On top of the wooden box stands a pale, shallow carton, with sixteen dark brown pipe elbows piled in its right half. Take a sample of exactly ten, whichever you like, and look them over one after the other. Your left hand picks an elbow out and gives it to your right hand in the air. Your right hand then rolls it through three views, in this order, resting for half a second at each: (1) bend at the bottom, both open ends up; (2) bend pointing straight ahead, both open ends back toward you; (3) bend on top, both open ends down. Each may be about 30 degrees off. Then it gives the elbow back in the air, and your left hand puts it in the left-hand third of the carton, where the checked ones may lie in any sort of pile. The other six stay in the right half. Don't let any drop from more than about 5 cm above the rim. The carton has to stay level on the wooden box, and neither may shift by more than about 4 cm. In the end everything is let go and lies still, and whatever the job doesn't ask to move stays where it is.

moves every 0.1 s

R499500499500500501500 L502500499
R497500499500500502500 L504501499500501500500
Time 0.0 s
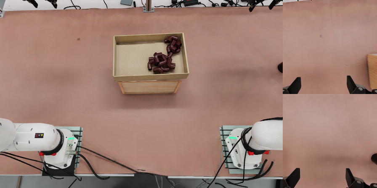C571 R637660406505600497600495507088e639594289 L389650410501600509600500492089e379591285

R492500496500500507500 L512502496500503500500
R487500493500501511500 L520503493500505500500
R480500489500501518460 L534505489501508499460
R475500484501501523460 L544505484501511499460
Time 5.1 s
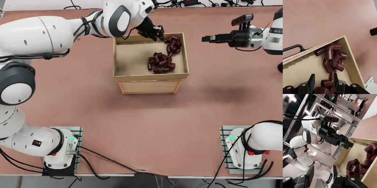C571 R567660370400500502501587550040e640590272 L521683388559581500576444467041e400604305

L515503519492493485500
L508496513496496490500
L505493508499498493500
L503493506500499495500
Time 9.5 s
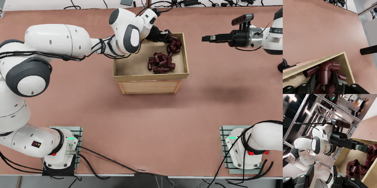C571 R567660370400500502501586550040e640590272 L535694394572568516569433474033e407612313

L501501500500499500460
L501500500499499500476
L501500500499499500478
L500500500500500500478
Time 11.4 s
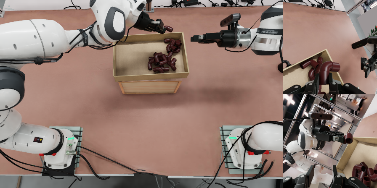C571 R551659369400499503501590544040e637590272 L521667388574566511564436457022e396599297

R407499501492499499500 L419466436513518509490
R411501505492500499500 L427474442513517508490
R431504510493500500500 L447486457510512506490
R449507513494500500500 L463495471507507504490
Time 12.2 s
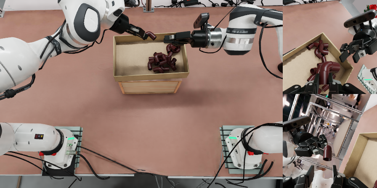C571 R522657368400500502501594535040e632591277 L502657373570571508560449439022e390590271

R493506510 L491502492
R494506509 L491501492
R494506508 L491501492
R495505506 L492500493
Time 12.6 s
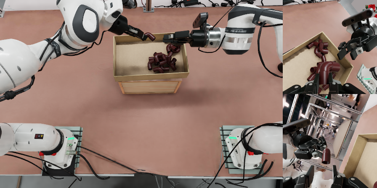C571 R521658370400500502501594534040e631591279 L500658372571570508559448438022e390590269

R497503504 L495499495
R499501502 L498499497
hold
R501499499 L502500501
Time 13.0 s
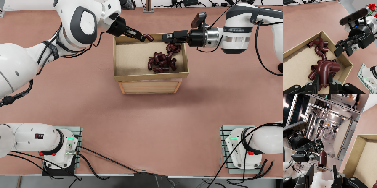C571 R520659371400500502501594533040e631592281 L499658371570571509559449438022e390590266

R501499498 L502500502
R501499498 L502500502
R501499498 L503500502
R501499498 L503500502
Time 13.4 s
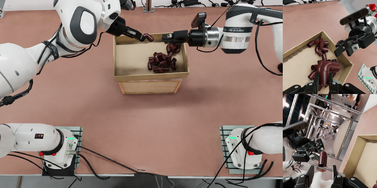C571 R520659371400500502501594534040e631592281 L499658371570571508559449438022e390590266

R502499498 L503500502
R502499498 L503500502
R502499498 L503500502
R498498497 L503500502
R494498497499500499500 L503500502
R486497496498500498500 L503500502
R480495496497501497500 L503500502
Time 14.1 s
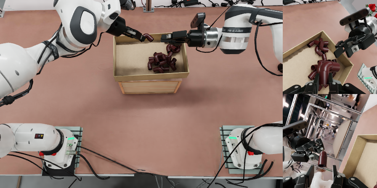C571 R519659371400501503502594534040e631592281 L499658371570571508559449438022e390590267

R478494497496501497500 L503500501
R480494497495500497500 L502500501
R487495498496500498500
R494496501497500499500
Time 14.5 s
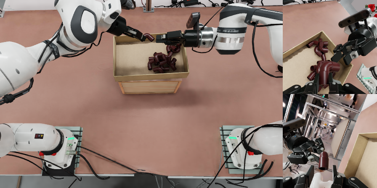C571 R514658370400503503504594532040e630592280 L500658371571570508559448438022e390590267

R498497502497500499500
R499498502497500499500
R499498501
R499498501
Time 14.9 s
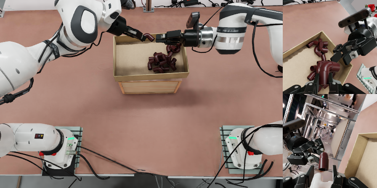C571 R513658370400504504504595531040e630592280 L500658371571570508559448438022e390590268

R496498501
R494499500
R487500500
R481502500
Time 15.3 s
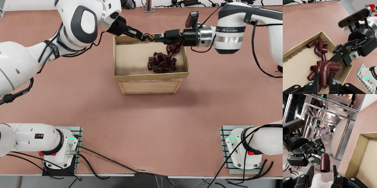C571 R511657370400504503505595530040e629592280 L500658371571570508559448438022e390590268

R481502501
R482503503
R487505505
R491506506
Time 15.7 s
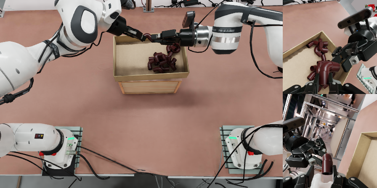C571 R508656369400505503506595531040e629592280 L500658371571570508559448438022e390590268

R494506506
R495506506
R495505505499500501460
R495504504500500501460
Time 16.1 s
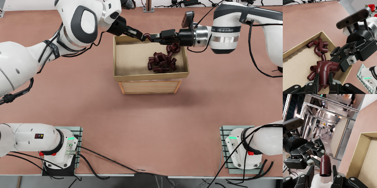C571 R507658370400505503506595530032e628592281 L500658371571570508559448438022e390590268

R496503503500500501460
R497500500501500501477
R498499499501500501477
R499499498501500501477 L501500498
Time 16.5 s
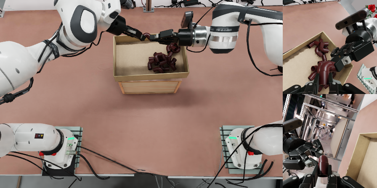C571 R507658371400505504505595529023e628593283 L499658372571570508559448438022e390590268

R499499498 L502500498
R499499498 L502500497
R499499498 L502500497
R499499498 L502500497
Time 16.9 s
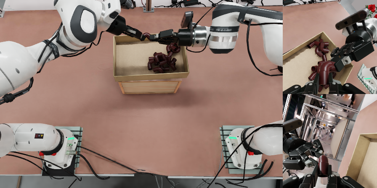C571 R507658371400504504505595530023e628593283 L499658372571570508559448438022e390590268

R499499498 L502500497
R499499498 L502500497
R499499498 L502500497
R499499497 L502500497
R499499498 L502500497
R499499498 L502500497
R499499498 L502500497
R499499498 L502500497
R499499498 L502500497
R499499498 L502500497
R499499498 L502500497
R499499498 L502500497
R499499498 L502500497
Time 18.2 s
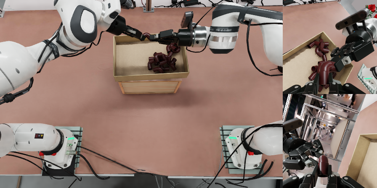C571 R507658371400504504505595530023e628593283 L499658372570570508559449438022e390590268

R499499498 L502500497499500501519
R499499498 L502500497499500500519
R499499498 L502500497499500500519
L501500498499500500513
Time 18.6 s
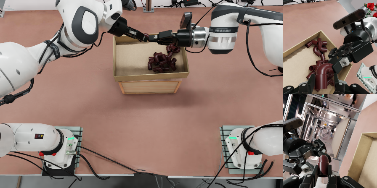C571 R505658369400503503504595530023e627593283 L501658370570571507558449437041e390590267

R504501503 L496500504
R505501504 L494500506
R505501504 L494500506
R505501504 L495500505
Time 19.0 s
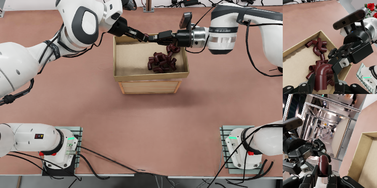C571 R505658369400503503504595530023e627593283 L501658370570571507558448438041e390590267

R505501504 L496500504
R504501503 L497500502
R502501501
L499499499
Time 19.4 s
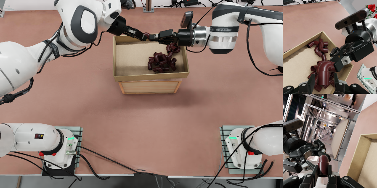C571 R506658371400503504504595530023e628593283 L499658371570571508559448438041e390590268

R500501498 L499499499
R500501498 L490490498
R500501498 L481481497
R500501498490499500490 L474472496
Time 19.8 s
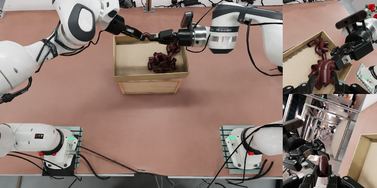C571 R506658371400503504504595530023e628593283 L498657371570571507559447439041e389590267

R500501498480500500490 L469466494
R500501498462500501490 L478471493503501505500
R500501498449500501490 L487480493504501509500
R500501498441500502490 L499487494504502517500
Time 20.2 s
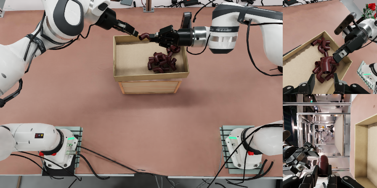C571 R506658371400504504503599490023e628593283 L490649371566574508561452437041e389590261

R500501498438500503490 L507491496504503522500
R500501498436500503490 L513490498504504526500
R500502498436500503490 L518489501503505526500
R501502499435500503490 L522489505502505525500
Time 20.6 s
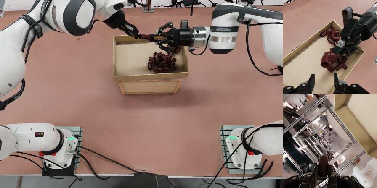C571 R506658370400503503500572431023e628593283 L490648367541591512571476434041e391591264

R501501499435500504490 L524489508500506524500
R501501499445500503490 L524490510499506522500
R500501498455500503490 L524490510497507521500
R500501498472500502490 L524492509496506514500
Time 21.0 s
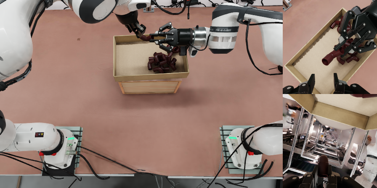C571 R507658371400502502499525403023e627593284 L492645368513598514572500431041e393592280

R500501498484500502490 L524495507495505508500
R500501498493500502490 L521499505495504502500
R500500499496500502490 L516500502497503500500
R500500499497500502490 L513498499498503499500
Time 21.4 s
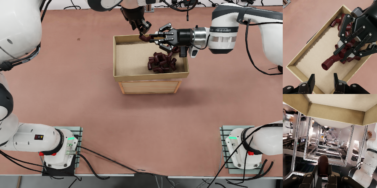C571 R506658370400502501499517401023e627593284 L495645371508599510571502430041e395596292

R500500499498500502490 L511497497
L511497496
L510498497
L508501499
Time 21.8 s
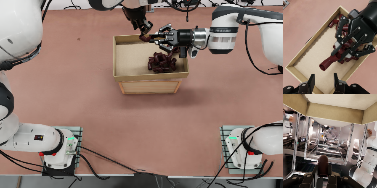C571 R506658370400501501499515401023e627593285 L497644369508599510570502429041e395596293

L504502501
L502502502
hold
R500500500512500500490
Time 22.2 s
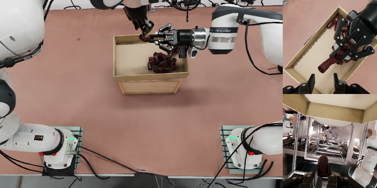C571 R506658370400500501499515401023e627593285 L498645370509599509570500428041e396597295

R500500500523500500490
R500500500543500500490 L499499498
R500500500558500500490 L499499498
R501500500568500500490 L498500499
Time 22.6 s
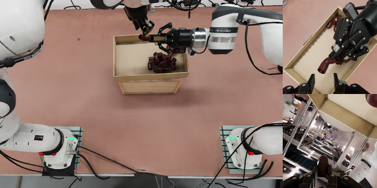C571 R506658370400500501499556417023e627593285 L498644370509599509569500428041e396597295

R501500501572500500490 L498500500
R501500501573500500490 L498500500
R500500501574500499490 L498500500
R500500501563500499490 L498500500
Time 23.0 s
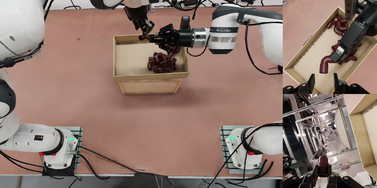C571 R507658370400500502499595470023e627593285 L498644370509599509569500428041e396597295

R500500501552500499490 L498500500
R500500501533500499490 L498500500
R500500501518500499490 L498500500
R500500501509500499490 L498500499
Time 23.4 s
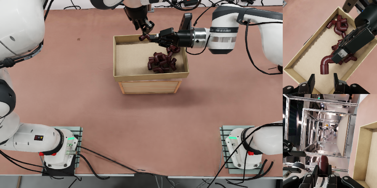C571 R507658370400499502500599512023e627593285 L498644370509599509569500428041e396597295

R500500501505499499490 L498500499
R500500501503499499490 L498500499
L498500499
L498500499
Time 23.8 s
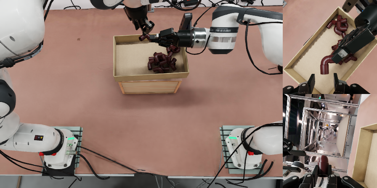C571 R507658370400499502500599514023e627593285 L498644370509599509569500428041e396597295

L498500500
L498501500
L498501500
hold
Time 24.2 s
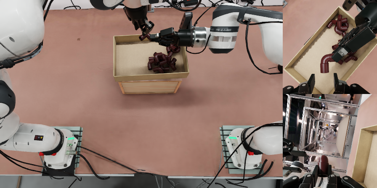C571 R507658371400500502500599515023e627593285 L497644370509599510570501428041e396597294

R499501499
R499501498511500500490
R498501499522500500490
R499501499542500500490
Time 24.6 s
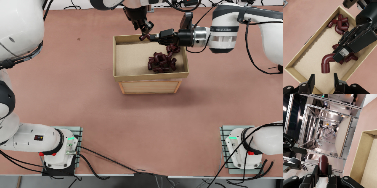C571 R507658370400500502500596530023e627593285 L497644370508599510570501428041e396597294

R499501499557500500490
R499500500566501500490
R499500500571501500490
R499500499572501500490
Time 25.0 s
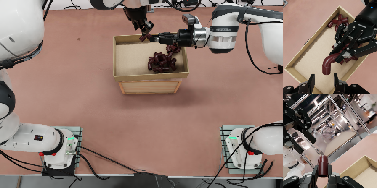C571 R507658370400499501501555583023e627593285 L497644370508599510570501428041e396597294

R499500500573501499490
R500500500562501499490
R500500500551501499490
R500500500531501499490
